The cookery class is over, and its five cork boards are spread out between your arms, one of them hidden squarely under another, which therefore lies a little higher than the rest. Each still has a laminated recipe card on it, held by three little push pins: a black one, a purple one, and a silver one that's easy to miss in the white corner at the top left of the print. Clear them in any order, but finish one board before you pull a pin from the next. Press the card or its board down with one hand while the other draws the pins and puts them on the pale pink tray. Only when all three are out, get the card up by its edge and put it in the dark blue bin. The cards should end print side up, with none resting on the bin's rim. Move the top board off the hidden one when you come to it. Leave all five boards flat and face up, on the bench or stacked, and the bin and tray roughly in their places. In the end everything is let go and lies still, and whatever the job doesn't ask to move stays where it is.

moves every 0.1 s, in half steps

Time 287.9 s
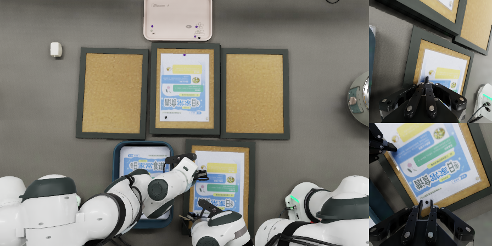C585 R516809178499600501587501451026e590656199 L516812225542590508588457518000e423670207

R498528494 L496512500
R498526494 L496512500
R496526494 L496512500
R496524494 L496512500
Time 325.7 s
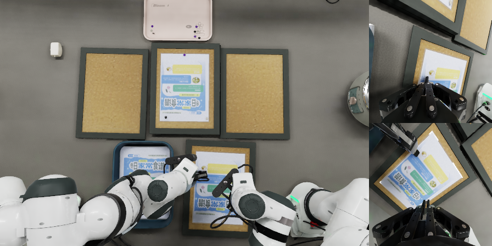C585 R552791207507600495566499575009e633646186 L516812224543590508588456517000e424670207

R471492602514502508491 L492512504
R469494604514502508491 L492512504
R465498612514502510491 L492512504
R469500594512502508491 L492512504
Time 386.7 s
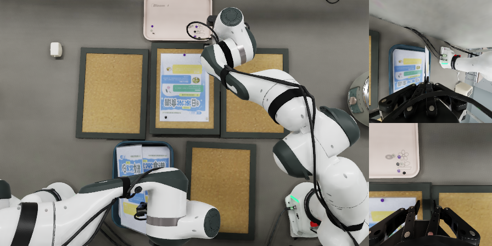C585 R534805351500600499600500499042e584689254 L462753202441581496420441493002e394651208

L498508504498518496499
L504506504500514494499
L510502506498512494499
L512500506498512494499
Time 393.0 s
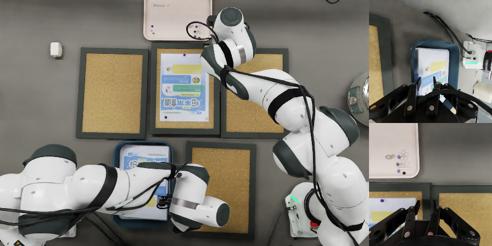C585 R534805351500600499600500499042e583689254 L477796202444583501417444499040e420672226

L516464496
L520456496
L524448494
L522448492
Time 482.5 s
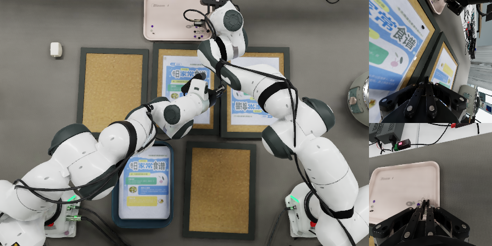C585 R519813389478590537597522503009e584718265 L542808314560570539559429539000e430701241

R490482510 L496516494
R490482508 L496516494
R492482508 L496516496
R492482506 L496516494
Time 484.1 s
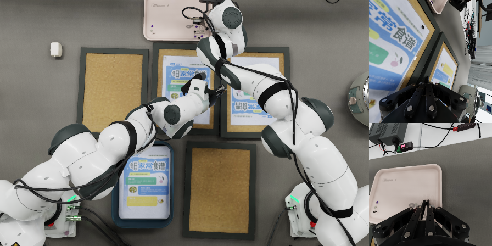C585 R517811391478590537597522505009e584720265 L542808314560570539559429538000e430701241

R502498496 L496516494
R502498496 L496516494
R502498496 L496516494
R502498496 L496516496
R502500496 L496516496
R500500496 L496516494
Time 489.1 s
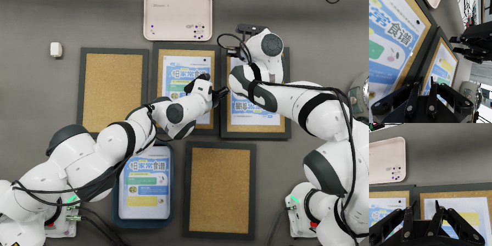C585 R555800348488597523599514494056e596669245 L545805310560573534563431536031e429698240

R546484434496494498500 L508446442498514508525
R548484432496494500500 L506454432498518510513
R554484426494496498500 L510458418498524512500
R544484440496496500500 L504458430498520510500
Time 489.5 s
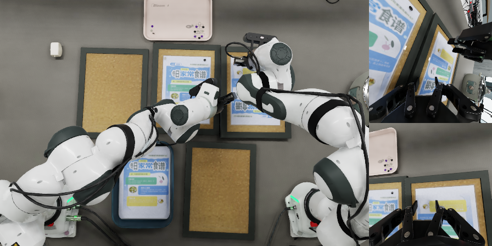C585 R563800338490597520599512493056e600664240 L549804301559576527569435530050e429696239

R546482438496496498500 L504458428498520510500
R546482436496494498500 L504458428498522512500
R552484430494494498500 L508458420498526514500
R542482442496494500500 L504456434500522510500
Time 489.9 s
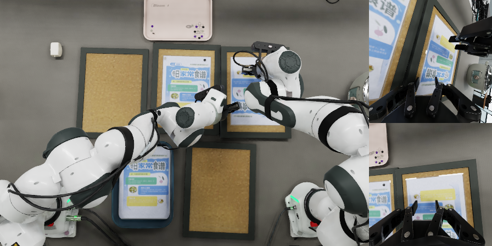C585 R569800330491598517599510492056e604660236 L551803293558579520575439524050e429694238

R544482440496494500500 L506456432500522510500
R548480438496494500500 L508458430500522510500
R554482432496494498500 L512460422500526512500
R544480446498494498500 L510458436500520510500
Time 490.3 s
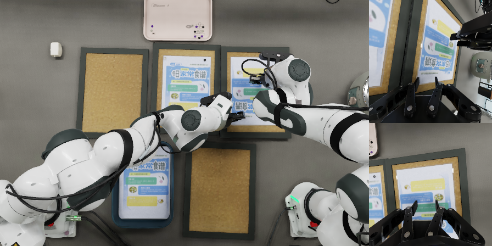C585 R578800320493599513599508491056e608656231 L554803283556582511581443515050e429692237

R544480444498496500500 L512458440500520510500
R544480440496496500500 L514460444502518510500
R550482434496498500500 L518464442502520510500
R538482446 L516464452502516506500
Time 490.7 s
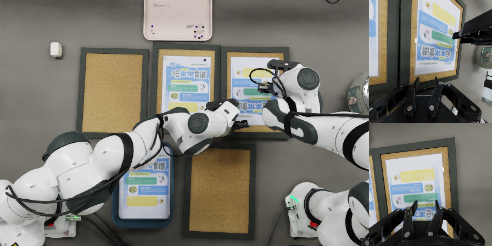C585 R587801309495599510599506491056e614652226 L557802273552585504585448506050e429691235

R540484444496500500500 L516470460502514504500
R536484446 L512478468502512504500
R536488448496500500500 L510484474502510504500
R530486460 L512484480502508504500
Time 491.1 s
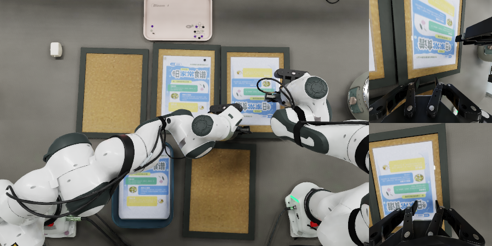C585 R594801300497600506600504491056e618650222 L557803268550587500587450501050e430691234

R516498476 L514488484
R506506492 L514490490
R500512502 L514492494
R498514508 L512492496
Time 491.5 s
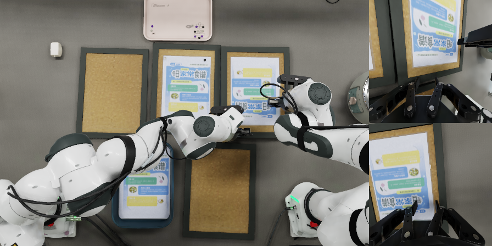C585 R597803296497600506599504490056e620649221 L558805266549587499587451500050e430692234

R496514512 L512488498
R494516516 L514482500
R492520520 L514478500
R490522520 L514478500
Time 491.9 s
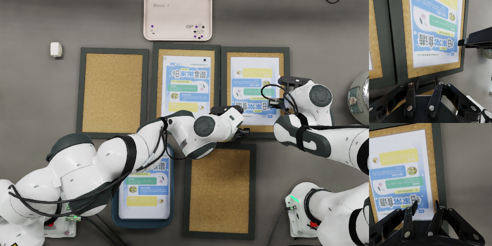C585 R597805295496600506599505489056e619650221 L558805266549587499587451500050e431693234

R490524520 L512478500
R492520522 L512478498
R492514522 L510480500
R494510524 L506484500
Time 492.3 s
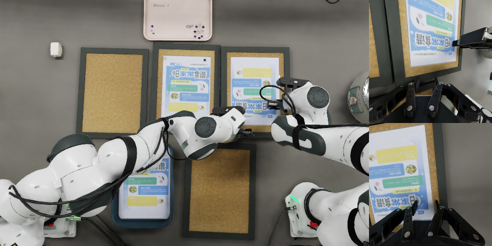C585 R597807294496600506599504490056e617651223 L559804266550587499587450499050e431693233

R492504526 L500490504
R492502526 L496494504
R492502526 L494494504
R492502526 L494494502
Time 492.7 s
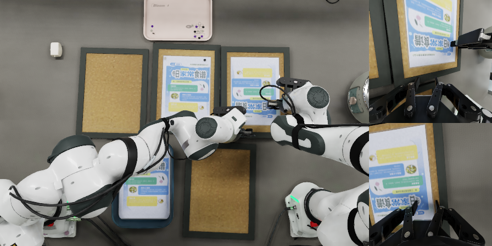C585 R597807294496600506599504490056e617651223 L560803266550587500587450498050e431693233

R494502524 L494494500
R496504520 L494496498
R498504512 L494498496
R500504504 L494502496
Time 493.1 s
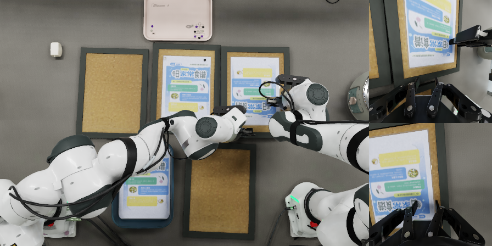C585 R596808298496600507599505491056e615651225 L560802267550587500587450499050e431692232

L492502496
L492502496
R500496498 L494502496
R500496498 L496500498
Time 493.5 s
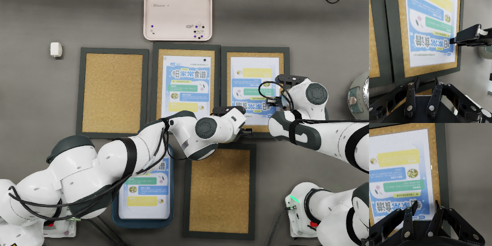C585 R596808298496600507600505491056e615652226 L559803266549587500587451499050e431692232

R500496498
R500496498
R500496498
R500496498
R500496498
R498496498
R498498500 L500502500
R498500500498502500500 L500504500
R498502502 L502504500
R498504502 L502504500
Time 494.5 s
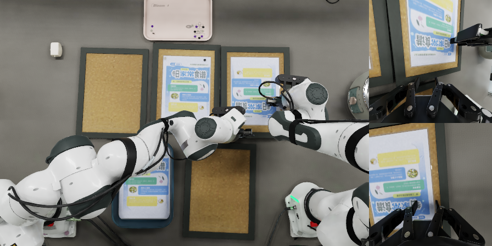C585 R596808298496600507599505491056e615652226 L559803266549587500587451499050e431692232

R498506502 L502506502
R498508500 L504508502
R498510502 L504508502
R498512502 L504510502
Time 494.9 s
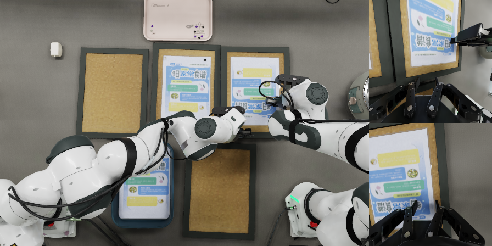C585 R596808298495600506599505490056e615652226 L559803266549587500587451499050e431692232

R498512502 L506512502
R500512502 L506512502
R500514502 L508514502
R500514502 L508514502
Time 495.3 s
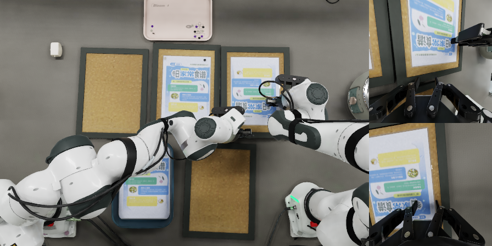C585 R596808298495600506599506490056e615652226 L558804266549587500587451499050e431692232

R500514502 L508516502
R502512504 L510516502
R502510506 L510516502
R500506506 L512516502
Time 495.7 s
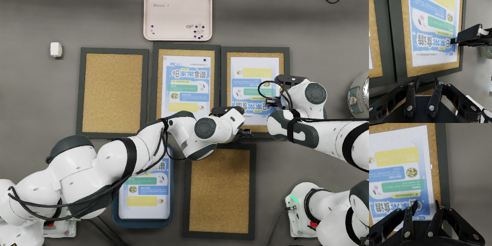C585 R596810297496600506599505490056e614653227 L558804266548588500588452499050e431692232

R500502504 L512516502
L512516502
L512516502
L512516502
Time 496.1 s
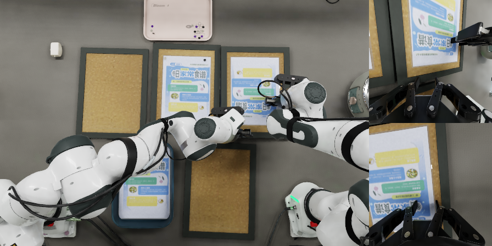C585 R596810298496600506599505490056e613653227 L558805266548587500587452499050e431692232

L512514502
L512510502
L510508502
L508508504
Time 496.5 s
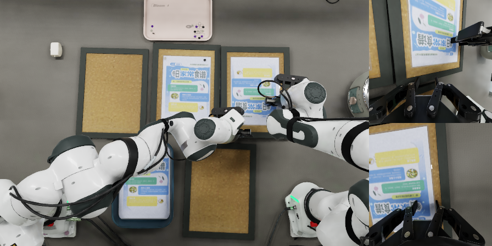C585 R596810298496600506599505490056e613653227 L559805266549587501587451499050e432693232

L506508502
L504508502
L500508500
L498508498
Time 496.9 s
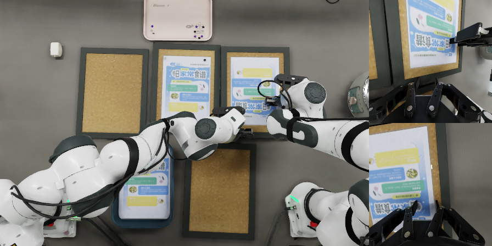C585 R596810298496600506599505490056e613653227 L560805266550587501587450500050e432694233

L496508498
L496508498
L496508498
L496508498
L496508498
L496508498
R500500498 L496510498
R498500498 L496512498
R496500498 L496516498
R494500498 L496518498
R492500498 L494522498
R490500500 L494524496
R488500500 L494528496
R486500502 L494530496
R484500504 L494532496
R484500506 L494532496
R482500506 L494532496
R480500508 L492532496
R480500510 L492532496
R478500510 L492532496
